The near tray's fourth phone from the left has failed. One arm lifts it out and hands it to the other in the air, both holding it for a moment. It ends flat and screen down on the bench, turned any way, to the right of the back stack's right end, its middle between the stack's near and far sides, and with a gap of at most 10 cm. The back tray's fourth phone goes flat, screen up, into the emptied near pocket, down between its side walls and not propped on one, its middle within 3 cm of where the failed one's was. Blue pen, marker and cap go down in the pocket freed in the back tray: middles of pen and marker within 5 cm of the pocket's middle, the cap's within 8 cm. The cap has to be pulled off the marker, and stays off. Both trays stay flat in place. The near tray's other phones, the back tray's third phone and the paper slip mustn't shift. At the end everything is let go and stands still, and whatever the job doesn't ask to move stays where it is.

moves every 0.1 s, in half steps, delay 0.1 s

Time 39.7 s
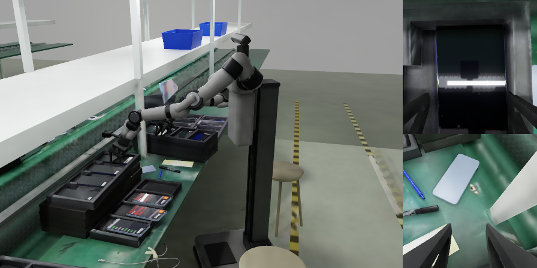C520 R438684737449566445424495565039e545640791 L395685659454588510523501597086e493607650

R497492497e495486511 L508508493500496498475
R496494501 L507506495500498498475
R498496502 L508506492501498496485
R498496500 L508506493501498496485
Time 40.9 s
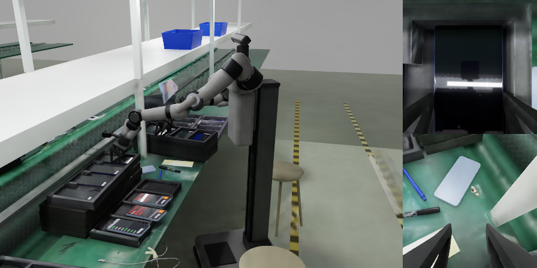C520 R438683737449565444423496564039e545638792 L395685659454588509521501598076e493608650

L503502497
hold
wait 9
L504496501
L508490502
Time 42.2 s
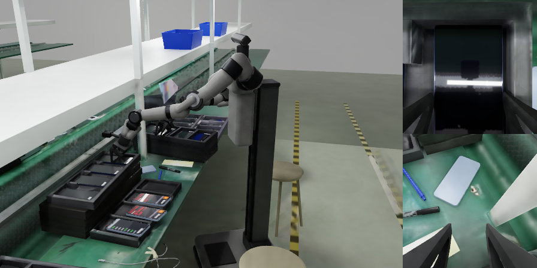C520 R438683737449565444424496564039e545638792 L395685659454588509521501598076e493608649

L510464502
L505440503
L519436496
L541442492499504506490
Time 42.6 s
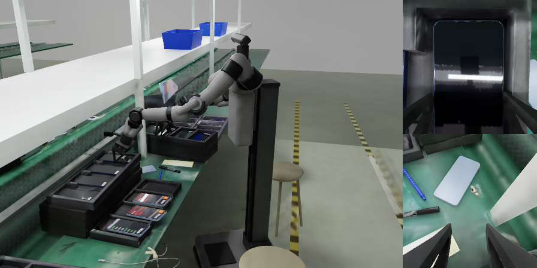C520 R438683737449565444424496564039e545638792 L399681658456590509520500598077e497612643

L532468493
L542492486e539546470
L551484492501504504490e550558468
L557480494503504507490
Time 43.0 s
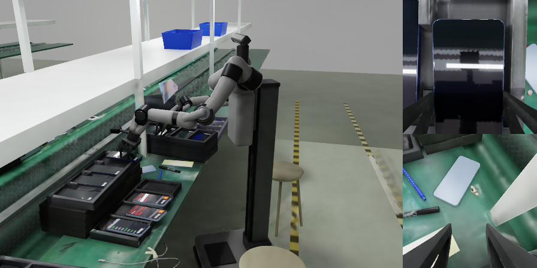C520 R438683737449565444424496564039e545638792 L410678654457590508522501598077e505621633

L533484491
L533484489
L544474493503504505490
L559478490503504505490e558548486
